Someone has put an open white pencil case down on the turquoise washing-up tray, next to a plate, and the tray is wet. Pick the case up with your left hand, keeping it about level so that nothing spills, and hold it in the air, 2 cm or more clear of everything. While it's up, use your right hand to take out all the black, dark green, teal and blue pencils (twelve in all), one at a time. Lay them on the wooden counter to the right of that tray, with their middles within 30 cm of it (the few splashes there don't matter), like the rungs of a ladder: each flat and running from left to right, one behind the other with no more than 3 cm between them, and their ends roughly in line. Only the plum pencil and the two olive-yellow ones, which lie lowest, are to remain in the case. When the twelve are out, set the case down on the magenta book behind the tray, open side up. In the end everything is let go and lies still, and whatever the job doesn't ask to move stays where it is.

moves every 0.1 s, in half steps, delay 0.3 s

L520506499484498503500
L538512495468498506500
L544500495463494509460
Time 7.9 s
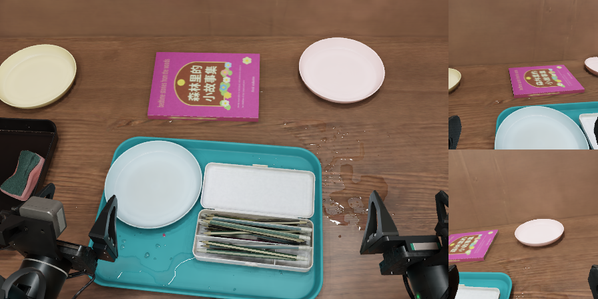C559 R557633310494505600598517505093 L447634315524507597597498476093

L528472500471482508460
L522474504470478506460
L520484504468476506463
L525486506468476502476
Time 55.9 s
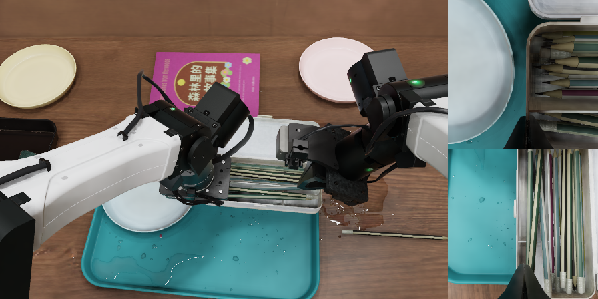C559 R525649321450587505511501599000 L485664329500597523599502490002

R506508530502500494526
R514514557505500490526
R515510571509502487516
R510508579517500485484
R502508580521500484484
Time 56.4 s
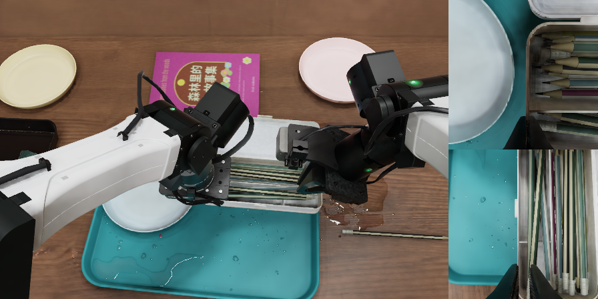C559 R525651322450587503511503599017 L485664329500597523599502490002

R498512574519500485493
R498508556515500485500
R489506543513498489500
R482504533511498491500
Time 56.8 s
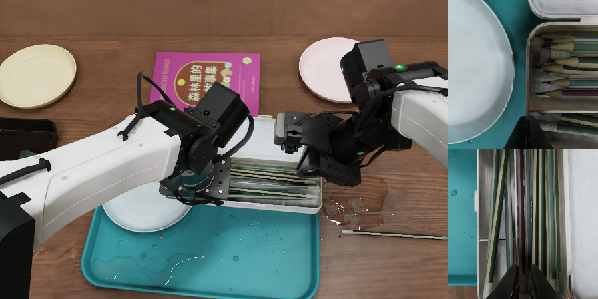C559 R527655331455589506513500599010 L485664329500597523599502490002

R480506528510498493500
R482504525510498495500
R484504523510498495500
R485506519508498495500
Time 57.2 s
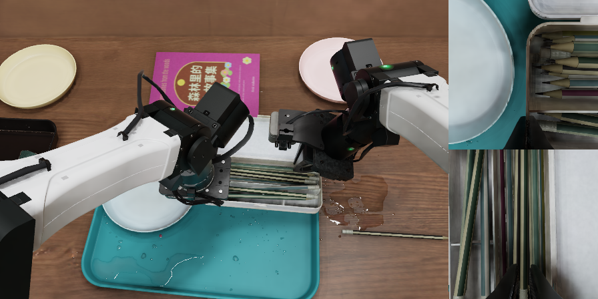C559 R526658335458590507513498599010 L485664329500597523599502490002

R485510515506498496500
R487514513506500496500
R489510511506500496500
R492508505504498494500
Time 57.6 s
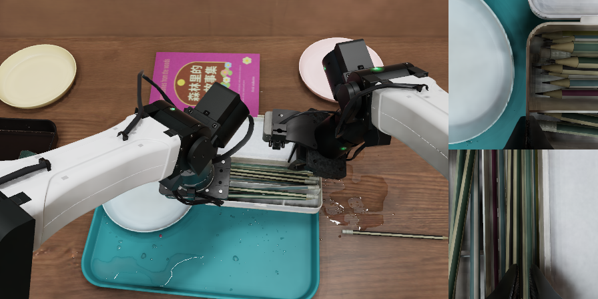C559 R524660336458590509513496599010 L485664329500597523599502490002

R496506502502498494500
R496506504502498494500
R496506504502498494500
R496504504504498494500
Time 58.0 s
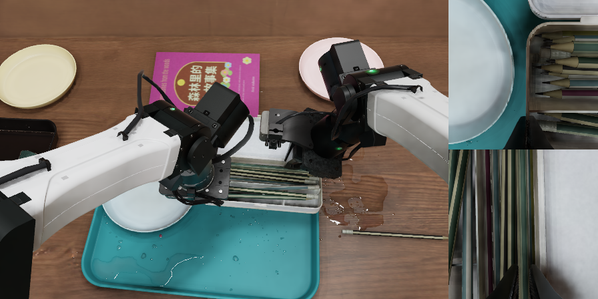C559 R523660338457590510513495599010 L485664329500597523599502490002

R496502504
R498498506
R500498506
R500498504
R498496504
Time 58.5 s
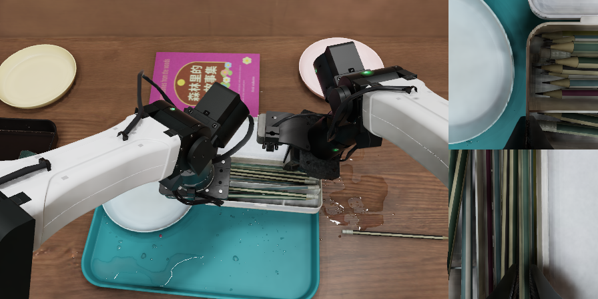C559 R522661337460591510512494599010 L485664329500597523599502490002

R498496502
hold
R498496502
hold
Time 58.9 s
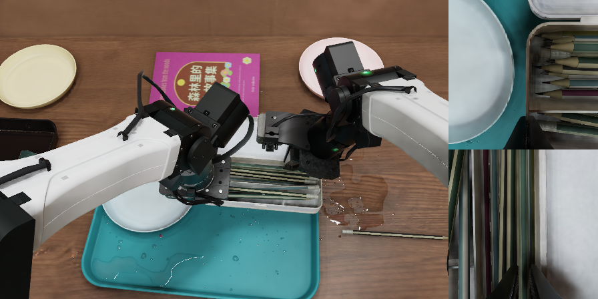C559 R522662338460591511512494599010 L485664329500597523599502490002

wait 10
R498502502
R498506502498500500500
R500512502
R500516500
R500518500
R500518500494500500500
R502518496494500500500
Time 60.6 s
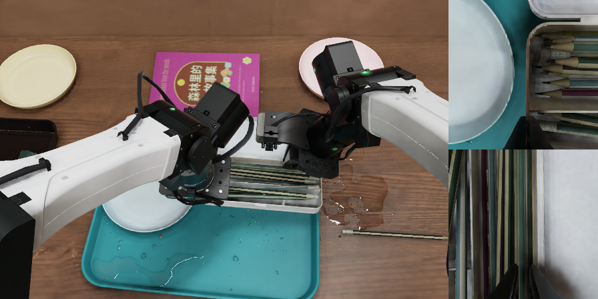C559 R522662338460591511512493599010 L485664329500597523599502490002

R500514496
R500508498
R502508498
R502508498
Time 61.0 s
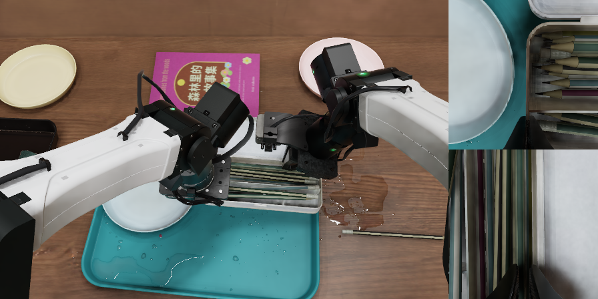C559 R522663339460591511512494599010 L485664329500597523599502490002

R500508498
R500508498
R500504498
hold
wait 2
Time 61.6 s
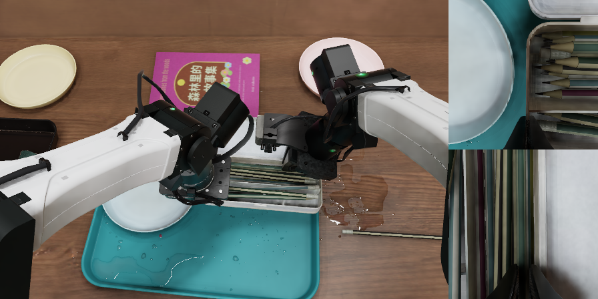C559 R522664338460591510512495599010 L485664329500597523599502490002

R502502498
R502504498
R502506498
R500504498
R500504498
R502504498
R502504498
R500504498
R500504496
R502504496
R502504496
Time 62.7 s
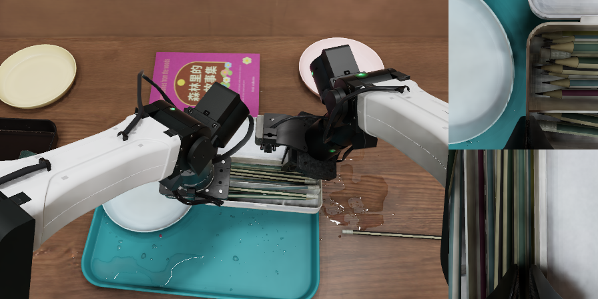C559 R522664338460591510512495599010 L485664329500597523599502490002

R502504496
R502504496
R502504496
R502504496
R500504496
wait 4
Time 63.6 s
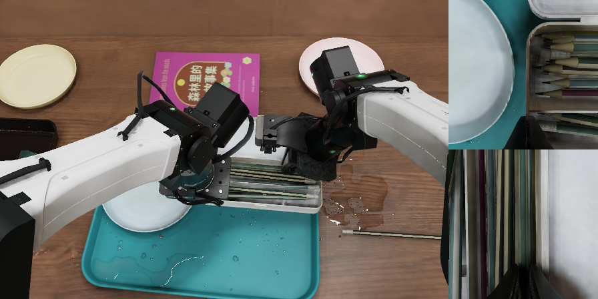C559 R522665338460591509512495599010 L485664329500597523599502490002

R500502500498500498500
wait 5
R502500504
R502498504
R502498504
R502498504
R502498504
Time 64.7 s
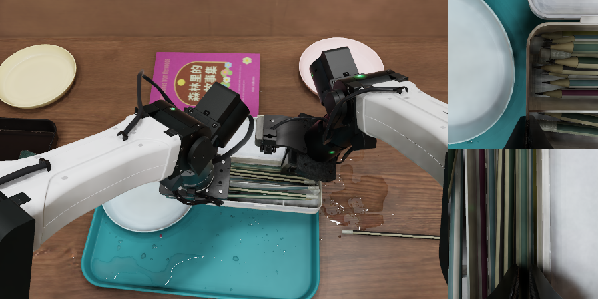C559 R522665338460591509512496599010 L485664329500597524599502490002

hold
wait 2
R502498502502500500495
R500498502502500500495
R500498500500500500495
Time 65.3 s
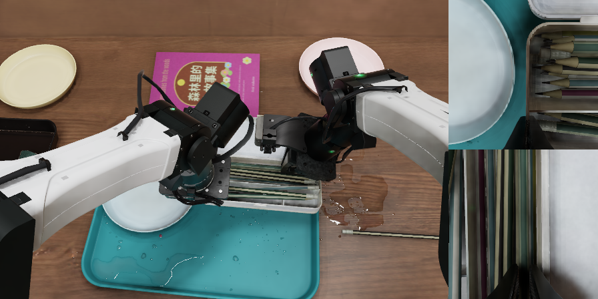C559 R522665338460591509512496599010 L485664329500597524599502490002

R500498498500500500495
hold
R500498500500500500508
hold
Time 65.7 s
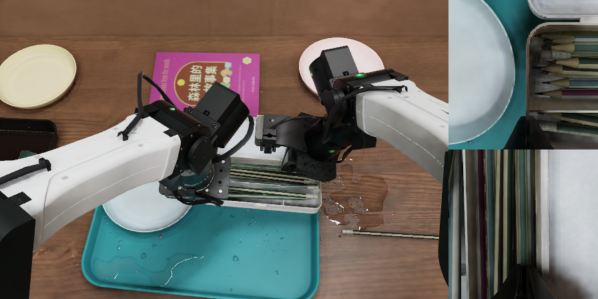C559 R522665338460591509512496599005 L485664329500597524599503490002

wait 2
R500496500
R500494500
R498492500502500502500
R498488500
R498480500504500502500
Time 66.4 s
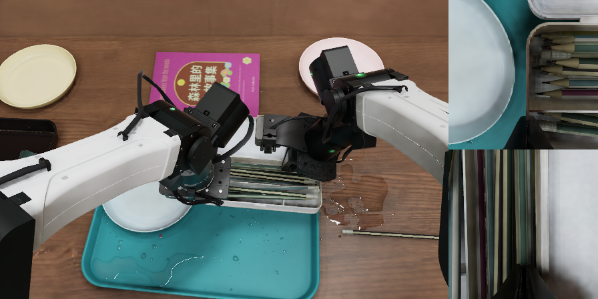C559 R522665338460591509512496599005 L485664329500597524599502490002

R498468500508500503500
R504450498512500503500
R510434495514500505500
R527430486508498505500
R547438480500498504500
R548448476498498506500
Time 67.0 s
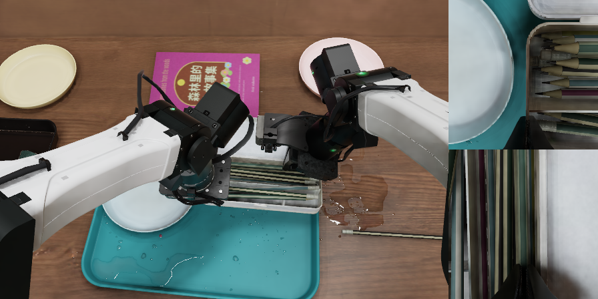C559 R523662338461592510512494599005 L486664329500597523599502490002

R534452477501496508500
R520454474503494510500
R507462485505494510500
R503466486507496510500
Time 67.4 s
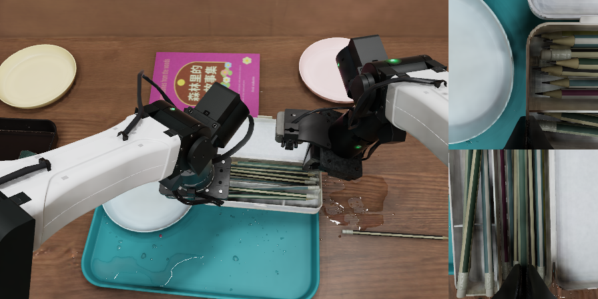C559 R530657334463593507514498599005 L486664329500597523599502490002

R499470482505496510500
R500470478503498510500
R500476476501498508500
R500482476499498508500
